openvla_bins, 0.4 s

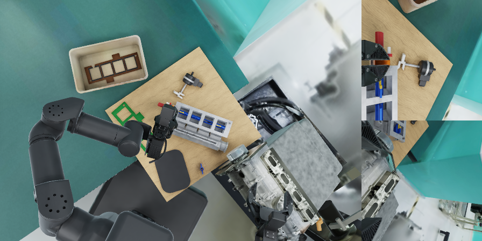R 331 228 1251, 24 -76 60, 96 27 -4, 108. L -36 -45 1405, 21 -54 82, 94 34 -2, 10. Camera 1532, 0 -5 -100

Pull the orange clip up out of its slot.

128 128 128 128 128 128 255 128 127 118 128 128 128 0
